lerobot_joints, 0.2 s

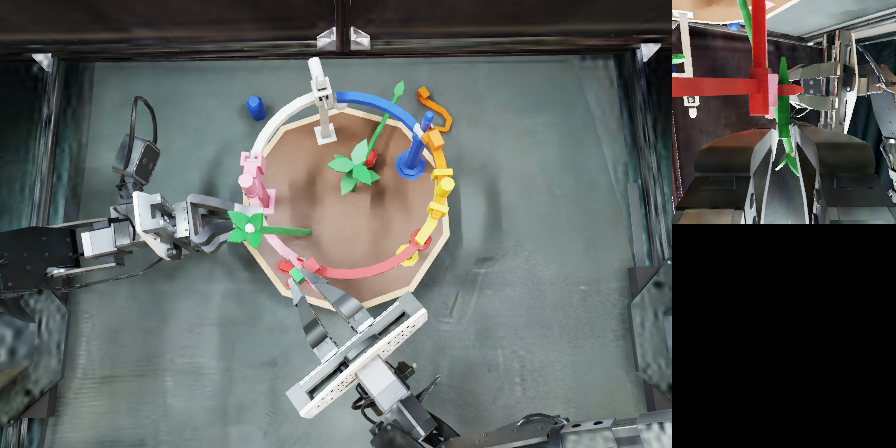R joints 15 19 17 -91 63 -55, 59 46 188, 76 60 -26, -62 79 1, 8. L joints 33 7 67 -159 73 84, 135 101 158, 20 -98 0, -1 0 -100, 9. Camera 2 5 718, 22 1 -98, -1 -100 -1
{"right_j1.pos": 14.9, "right_j2.pos": 18.7, "right_j3.pos": 17.2, "right_j4.pos": -90.7, "right_j5.pos": 63.0, "right_j6.pos": -55.2, "right_grip.pos": 12, "left_j1.pos": 32.8, "left_j2.pos": 7.2, "left_j3.pos": 66.6, "left_j4.pos": -158.6, "left_j5.pos": 73.4, "left_j6.pos": 83.6, "left_grip.pos": 15}

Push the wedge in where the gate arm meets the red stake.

{"right_j1.pos": 14.8, "right_j2.pos": 18.7, "right_j3.pos": 16.8, "right_j4.pos": -90.0, "right_j5.pos": 63.0, "right_j6.pos": -55.5, "right_grip.pos": 32, "left_j1.pos": 32.8, "left_j2.pos": 7.2, "left_j3.pos": 66.6, "left_j4.pos": -158.6, "left_j5.pos": 73.4, "left_j6.pos": 83.6, "left_grip.pos": 0}
